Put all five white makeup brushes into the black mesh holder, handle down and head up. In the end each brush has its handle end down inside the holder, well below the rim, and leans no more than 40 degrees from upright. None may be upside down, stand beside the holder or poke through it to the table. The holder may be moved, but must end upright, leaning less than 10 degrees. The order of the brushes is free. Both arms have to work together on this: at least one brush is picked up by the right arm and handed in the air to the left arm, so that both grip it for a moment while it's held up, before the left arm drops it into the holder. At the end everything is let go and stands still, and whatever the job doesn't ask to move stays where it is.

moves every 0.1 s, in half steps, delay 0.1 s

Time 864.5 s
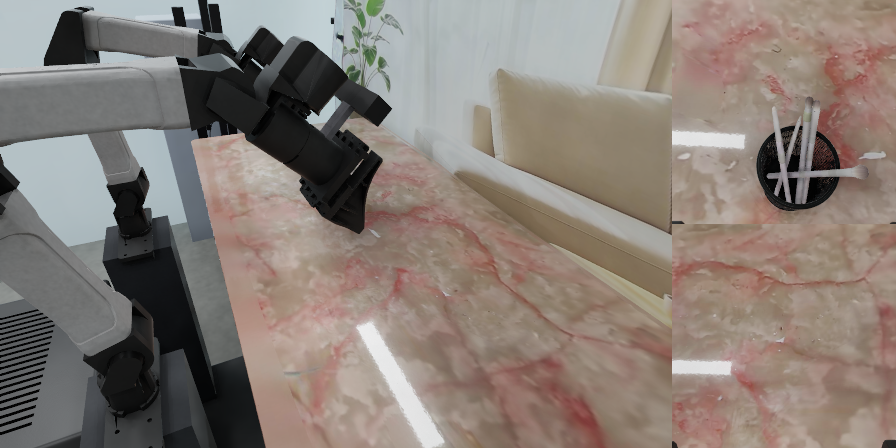C534 R507579365568567529539499408031 L480590460569569524541490409030

hold
hold
hold
hold
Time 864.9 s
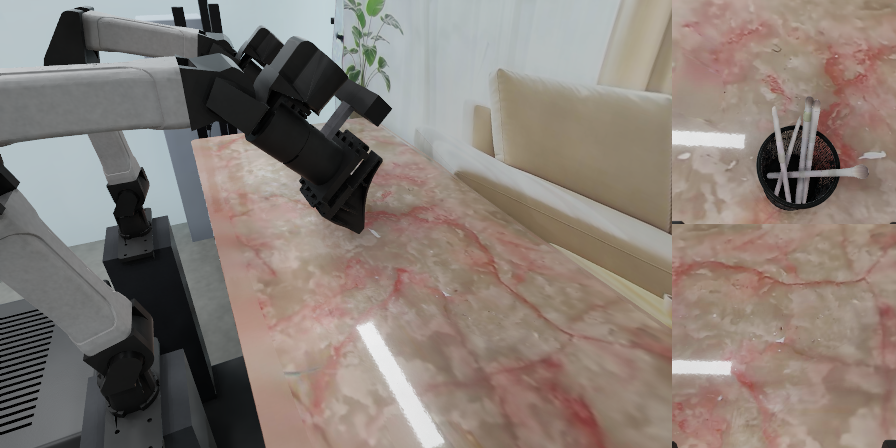C534 R507579365568567529539499408031 L480590460569569524541490409030

hold
hold
hold
hold
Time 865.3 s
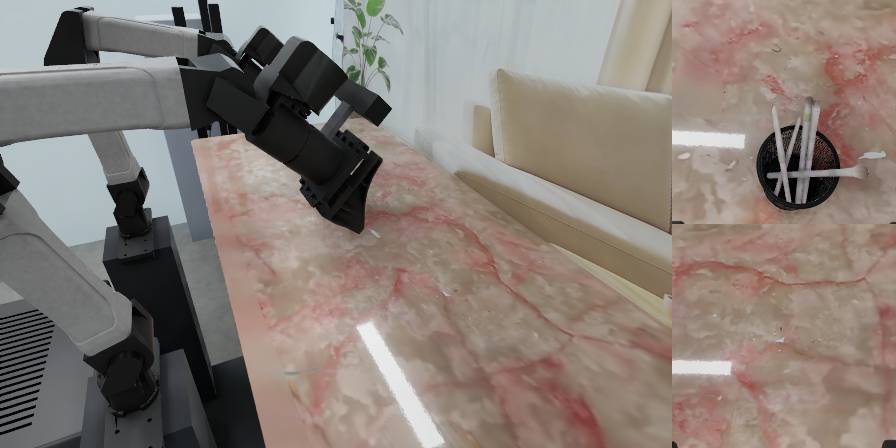C534 R507579365568567529539499408031 L480590460569569524541490409030

done
